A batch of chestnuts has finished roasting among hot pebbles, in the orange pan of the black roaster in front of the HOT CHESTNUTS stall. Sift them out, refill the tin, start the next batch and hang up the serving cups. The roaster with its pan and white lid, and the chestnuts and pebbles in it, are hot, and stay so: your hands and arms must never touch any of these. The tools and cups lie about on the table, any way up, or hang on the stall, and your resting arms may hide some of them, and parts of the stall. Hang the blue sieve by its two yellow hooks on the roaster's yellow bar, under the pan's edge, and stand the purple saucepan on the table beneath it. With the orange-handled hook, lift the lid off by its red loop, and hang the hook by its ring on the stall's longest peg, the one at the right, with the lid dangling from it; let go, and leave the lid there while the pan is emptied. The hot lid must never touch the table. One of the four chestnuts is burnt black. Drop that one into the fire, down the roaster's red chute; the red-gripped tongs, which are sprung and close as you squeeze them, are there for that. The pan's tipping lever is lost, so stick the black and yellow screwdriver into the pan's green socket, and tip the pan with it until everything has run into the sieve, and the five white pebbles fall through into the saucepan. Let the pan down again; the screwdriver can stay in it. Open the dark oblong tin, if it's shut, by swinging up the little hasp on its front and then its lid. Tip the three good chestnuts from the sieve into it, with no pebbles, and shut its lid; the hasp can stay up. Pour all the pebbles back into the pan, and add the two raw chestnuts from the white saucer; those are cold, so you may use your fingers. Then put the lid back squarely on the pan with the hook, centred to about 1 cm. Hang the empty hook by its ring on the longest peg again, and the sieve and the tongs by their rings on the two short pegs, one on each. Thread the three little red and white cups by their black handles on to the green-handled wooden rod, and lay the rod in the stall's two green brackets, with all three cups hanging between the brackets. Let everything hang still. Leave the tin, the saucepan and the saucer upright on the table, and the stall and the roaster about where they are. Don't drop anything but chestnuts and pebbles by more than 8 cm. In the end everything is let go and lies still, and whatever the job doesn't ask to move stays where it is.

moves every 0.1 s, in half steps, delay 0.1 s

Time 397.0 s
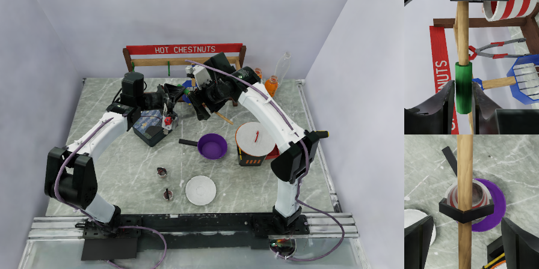C558 R506674380457586527565509576064 L490663395592521534487596477015

R581386441510498506500
R582382442515498510500
R556394427519490511500
R531410410524482513500
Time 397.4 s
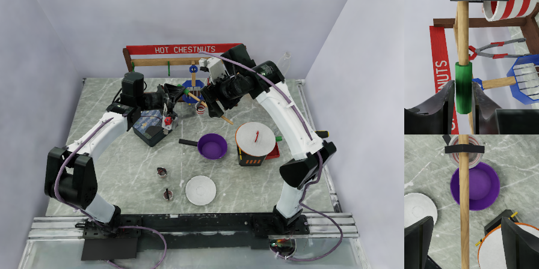C558 R516659374455584532566507575064 L490663395592521534487596477015

R496438401523474510500
R470466400522468508500
R452500421517468504500
R442526444514470502500
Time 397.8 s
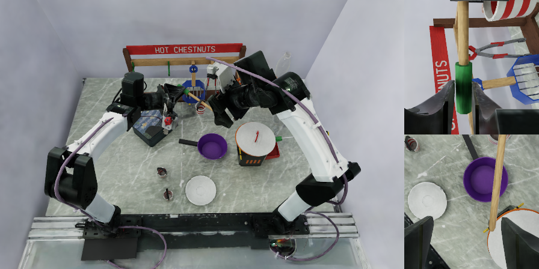C558 R516650358448578534557503582064 L490663395592521534487596477015

R456526475511480502500
R462536483510482501500
R466540484509482502500
R463552476507478498500
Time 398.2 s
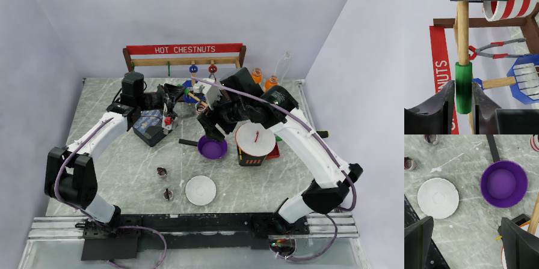C558 R510657351446580527547502588064 L490663395592521534487596477015

R470534479507482501500
R473534476507482504500
R478542473506482505500
R476558461502478504500
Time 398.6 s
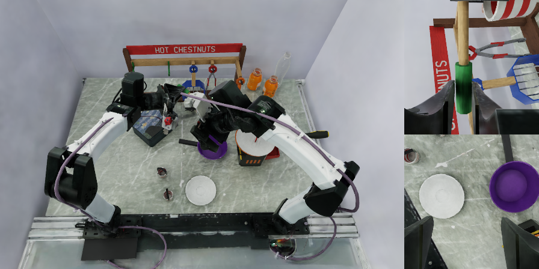C558 R506666346447582522540502592064 L490663395592521534487596477015

R478540467503480505500
R475536465503478508500
R476536458504476511500
R478538455502476513500
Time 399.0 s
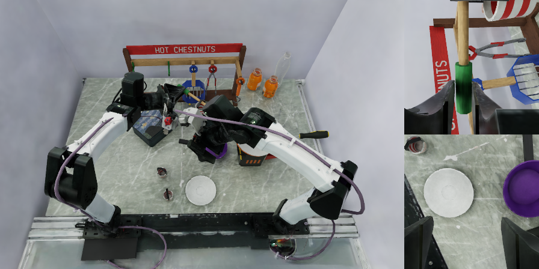C558 R504675340448584516533503594064 L490663395592521534487596477015

R468536454505474515500
R458532460507472519500
R444540464507470519500
R437548466507470517500
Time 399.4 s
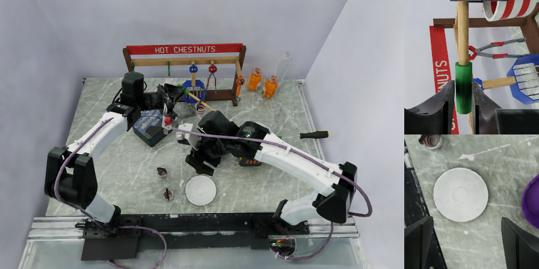C558 R501684333445583509523504597064 L490663395592521534487596477015

R437546472505472515500
R432554478505474512500
R431566482502474510500
R427572484503474508500
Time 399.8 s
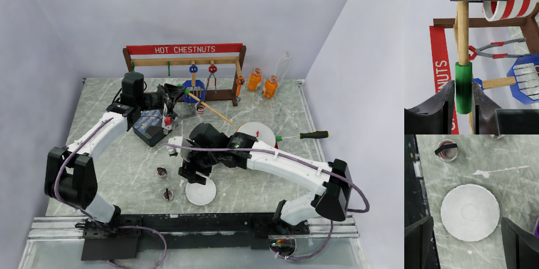C558 R493691328442581504511504599064 L490663395592521534487596477015

R444554488503478508500
R445550484503478508500
R452546482504478511500
R452550479502478510500
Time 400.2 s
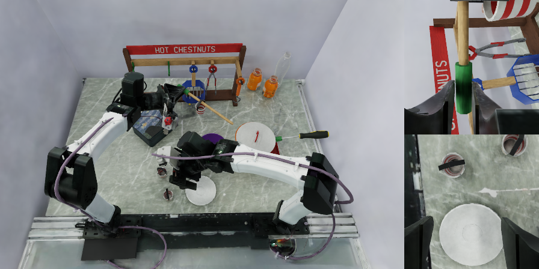C558 R486701326442581499503504600064 L490663395592521534487596477015

R459554477500478506500
R469538484500482506500
R475530486502484507500
R481524486502486507500
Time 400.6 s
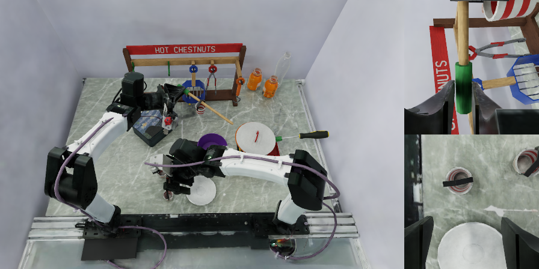C558 R481708324442581495496504600064 L490663395592521534487596477015

R485524484500486506500
R489528482499486502500
R490530484499488502500
R492528485499488502500
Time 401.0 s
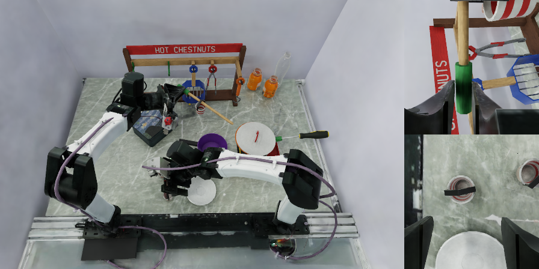C558 R478710323442581493493503600064 L490663395592521534487596477015

R492524485499488504500
R493524486497488503500
R496520486497490503500
R498516487499492502500
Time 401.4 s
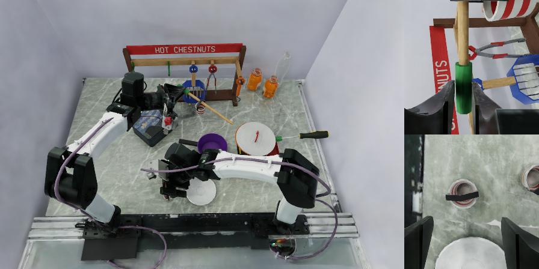C558 R477713322442581492491504600064 L490663395592521534487596477015

R499510489500492503500
R501508490500492503500
R501508493500494503500
R501508493500494503500
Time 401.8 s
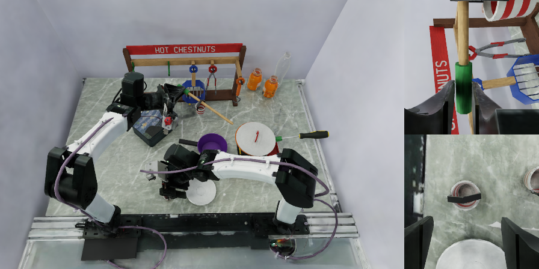C558 R477713321442581491490504599064 L490663395592521534487596477015

R501508493500494503500
R501504493
R498500496
R498496499
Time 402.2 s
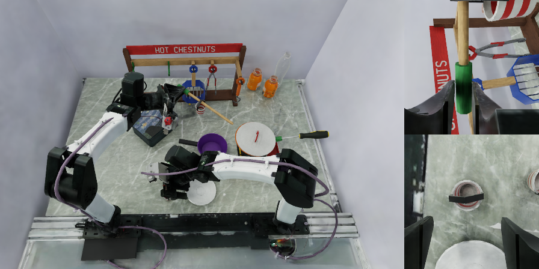C558 R477715321442581490488504599064 L490663395592521534487596477015

R500496500
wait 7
R490508499500496503500
R479518500502492507500
R474536496500490506500
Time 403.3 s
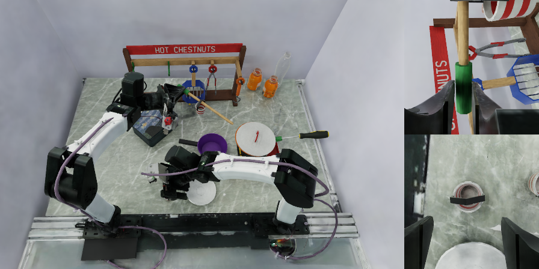C558 R477715320441580489486504599064 L490663395592521534487596477015

R474554496499490502500
R478560494500492497500
R481554494498492496500
R481540494
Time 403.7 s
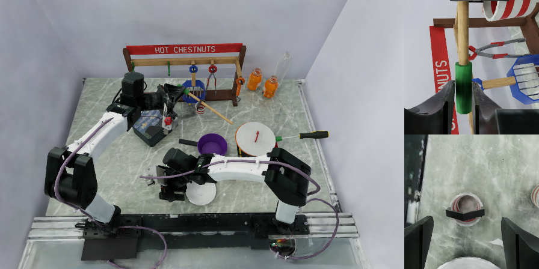C558 R474720320441580487483504598064 L490663395592521534487596477015

R481532497
R484532497
R487536494
R491532495
